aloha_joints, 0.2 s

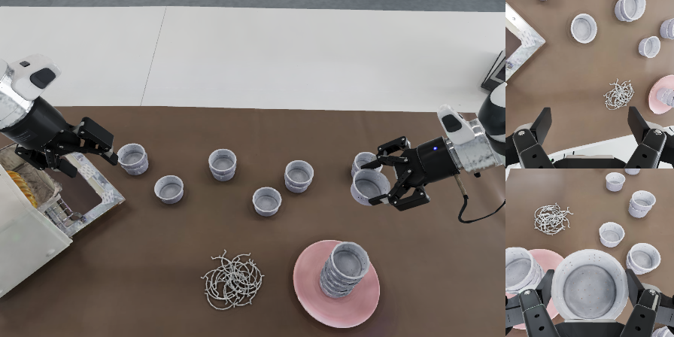R joints 8 -7 -9 -128 52 113 -114, 501 -233 221, 0 74 -68, 100 0 0, 78. L joints -13 -14 5 -120 -20 109 -3, 492 298 291, 2 -34 -94, 7 -94 34, 88. Camera 151 16 792, 56 -2 -83, 0 -100 2
[-0.227, -0.249, 0.079, -2.096, -0.345, 1.898, -0.056, 1.00, 0.147, -0.117, -0.150, -2.241, 0.911, 1.973, -1.995, 0.88]

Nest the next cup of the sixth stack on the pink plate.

[-0.227, -0.249, 0.079, -2.096, -0.345, 1.898, -0.056, 1.00, 0.160, -0.302, -0.105, -2.422, 0.881, 2.037, -1.921, 0.42]
